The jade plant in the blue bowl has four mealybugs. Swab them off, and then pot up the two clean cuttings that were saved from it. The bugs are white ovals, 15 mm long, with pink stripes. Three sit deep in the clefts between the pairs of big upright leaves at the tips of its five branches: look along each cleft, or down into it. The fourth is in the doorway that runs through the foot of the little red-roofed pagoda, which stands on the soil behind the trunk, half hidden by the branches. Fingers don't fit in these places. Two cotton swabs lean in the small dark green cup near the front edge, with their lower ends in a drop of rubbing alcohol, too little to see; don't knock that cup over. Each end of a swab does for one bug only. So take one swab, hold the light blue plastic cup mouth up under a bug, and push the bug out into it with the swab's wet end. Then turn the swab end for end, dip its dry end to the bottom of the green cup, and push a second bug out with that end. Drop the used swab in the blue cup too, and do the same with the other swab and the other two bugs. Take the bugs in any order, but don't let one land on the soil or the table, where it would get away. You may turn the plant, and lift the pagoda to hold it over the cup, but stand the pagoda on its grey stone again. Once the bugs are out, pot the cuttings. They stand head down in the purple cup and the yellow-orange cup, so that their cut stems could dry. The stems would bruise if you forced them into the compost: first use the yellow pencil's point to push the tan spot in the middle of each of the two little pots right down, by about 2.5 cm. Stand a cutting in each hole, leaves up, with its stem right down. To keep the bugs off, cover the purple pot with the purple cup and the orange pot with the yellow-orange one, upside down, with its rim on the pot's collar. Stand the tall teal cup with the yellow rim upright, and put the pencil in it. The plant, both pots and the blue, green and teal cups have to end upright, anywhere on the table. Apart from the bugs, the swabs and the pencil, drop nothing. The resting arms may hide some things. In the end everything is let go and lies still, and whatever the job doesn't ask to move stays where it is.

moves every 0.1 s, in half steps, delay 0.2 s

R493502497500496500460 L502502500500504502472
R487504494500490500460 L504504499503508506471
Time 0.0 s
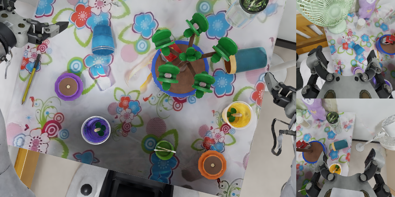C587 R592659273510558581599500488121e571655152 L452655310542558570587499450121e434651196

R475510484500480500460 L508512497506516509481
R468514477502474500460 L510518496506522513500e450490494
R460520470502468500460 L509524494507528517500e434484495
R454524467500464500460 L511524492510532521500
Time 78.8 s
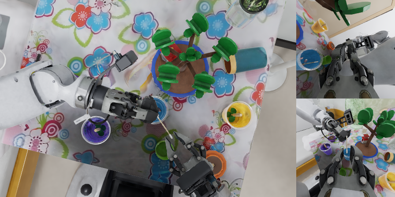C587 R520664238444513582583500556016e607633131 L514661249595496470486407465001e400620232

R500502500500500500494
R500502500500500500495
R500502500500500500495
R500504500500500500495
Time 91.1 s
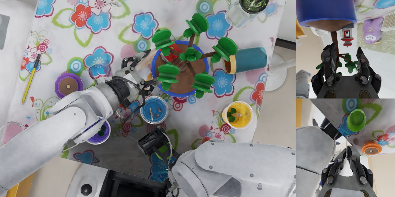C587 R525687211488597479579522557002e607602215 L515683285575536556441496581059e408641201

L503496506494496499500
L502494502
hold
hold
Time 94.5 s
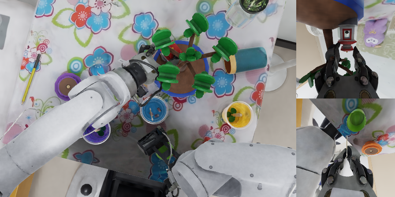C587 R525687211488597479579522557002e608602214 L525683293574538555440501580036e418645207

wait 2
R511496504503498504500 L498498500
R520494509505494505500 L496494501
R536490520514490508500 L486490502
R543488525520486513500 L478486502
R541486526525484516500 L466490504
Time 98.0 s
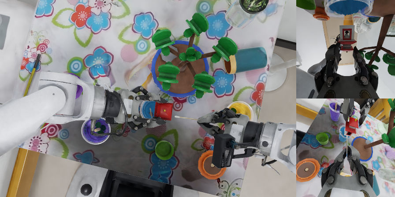C587 R539678246415547524506462592002e629599182 L519673252592538487513502599036e398630214

R503506516507496503500 Le494488515
R502506514506498501500
R501504508
R501502504
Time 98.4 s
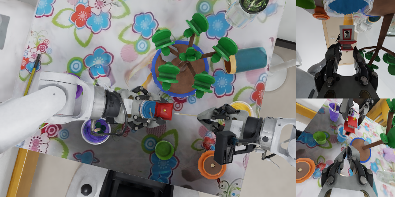C587 R539679249413544524504459591002e628600185 L519672252592538487513501599036e397628216

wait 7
R498502500
R494502499
R489502498
R486500498
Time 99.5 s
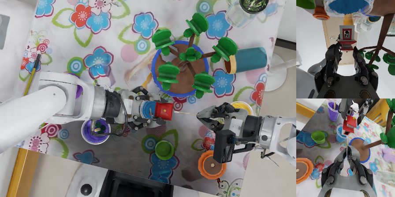C587 R539680249414544524504459591002e628600185 L519672252592538487513501599036e397628216

R482500499500500500500
R482502499
R480502499
R480502499
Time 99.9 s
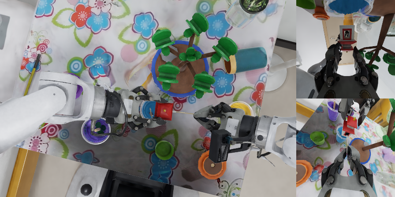C587 R536680249414545525504458591002e627601187 L519672252592538487513501599036e397628216

R478500500
R478500500
R480498499
R484498499
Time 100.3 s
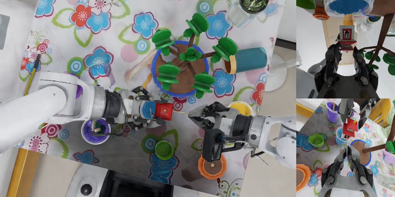C587 R533681250414545525504458591002e627602188 L519672252592538487513501599036e397628216

R484498499
R484498499
R487498498
R489500498
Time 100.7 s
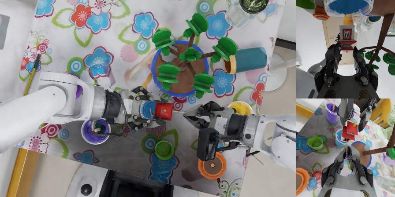C587 R530681250414545525504458591002e626603190 L519672252592538487513501599036e397628216

R491500497
R493498497
R496498499
hold
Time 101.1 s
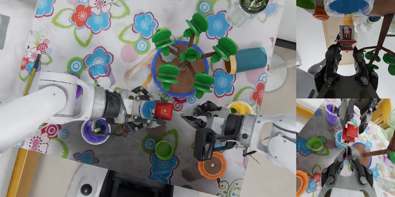C587 R529681250414545525504458591002e625603190 L519672252592538487513501599036e397628216

hold
hold
hold
R506498497
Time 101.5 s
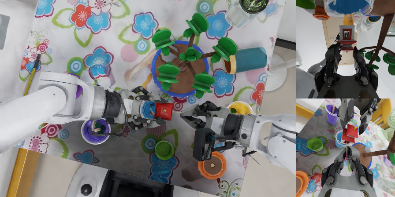C587 R528681250414544524504458591002e625603190 L519672252592538487513501599036e397628216

R513498496
R530496495
R544496495
R552498497502504500500
R557504499504506501500
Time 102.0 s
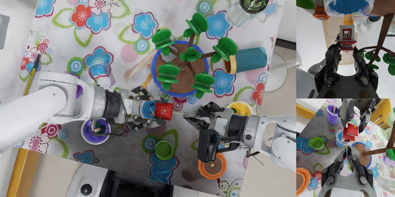C587 R532680249413544524504458591002e627602188 L519672252592538487513501599036e397628216

R547512502507506503500
R539518503509508503500 Le496490511
R523516502507506503500 L500500502e496490511
R512514500 L498502502500498502490
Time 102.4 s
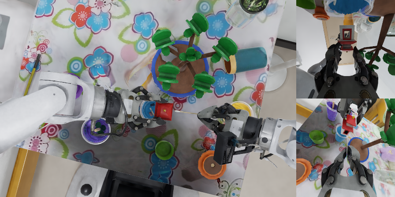C587 R541680250413541529508454588002e628601184 L519672252592537488513502599036e397628216

R506508499 L495500519500490502490
L493500530500484502490
L488500549500474502490
L486500559500466502490
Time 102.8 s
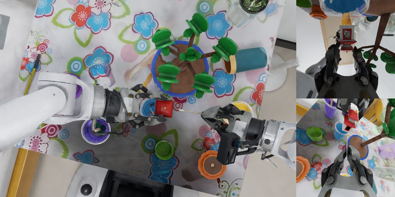C587 R542682250413540531510453588002e628602183 L519672256592538494506501600036e396627216

L483508566498464502490
L483512568498464500490
L491512542500478500490
L489516540498478502490
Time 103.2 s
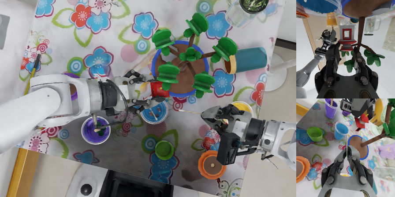C587 R542682250413540531510453588002e628602183 L516672270591538517481501598036e396628214

L486520559498468502490
L487516543500478500490
L490518538500480500490
L488518549498474502490
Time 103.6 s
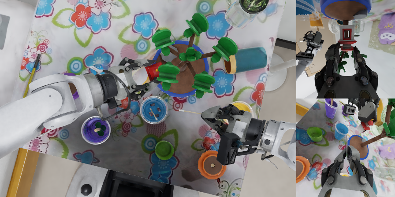C587 R542682250413540531510453588002e628602183 L514674278587538532465501594036e397630212

L488518547498476502490
L490514536500480500490e520522486
L491514530500484500490e518520487
L494512523498486500490
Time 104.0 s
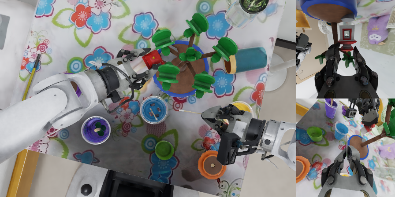C587 R542682250413540531510453588002e628602183 L512677287580538546450501587036e400633211

L492510522498488502490
L494510515500492502490
L494510513500494502490
L494508513500494502490
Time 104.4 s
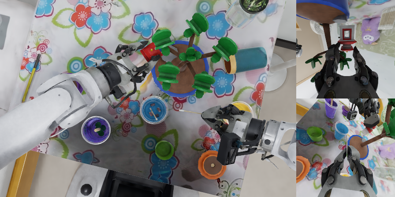C587 R542682250413540531510453588002e628602183 L511678291576539552443501582036e403636209

L494506513500492500490
L494506515498492500490
L497506509
L497506505
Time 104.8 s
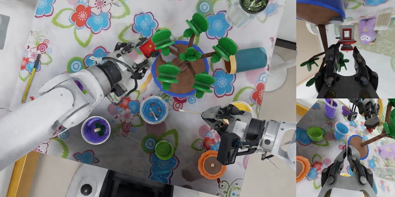C587 R542682250413540531510453588002e628602183 L510679294574538556439502579036e404637209

L496504503
L496504503
L498504502
L498504502
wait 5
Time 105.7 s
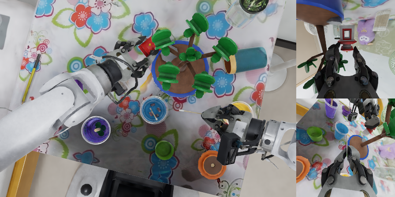C587 R542682250413540531510453588002e628602183 L510679295573539556439502579036e405637209

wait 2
L504500499
L510500498
L522500496
L530502495502500500490
L539502493
L541504493
L530502495
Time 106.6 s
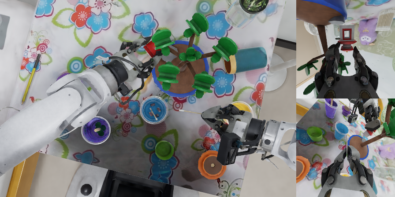C587 R542682250413540531510453588002e628602183 L515679294573539556439501579036e408639210

L522502496502500500490
L520504499
L524504496
L518502497
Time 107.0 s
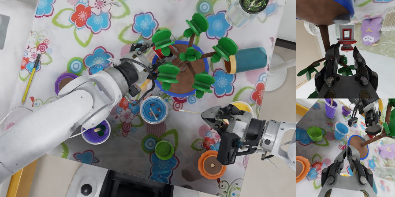C587 R542682250413540531510453588002e628602183 L521680293573538557439501579036e412641211

L514504498
L512506498
L512506498
L506506499
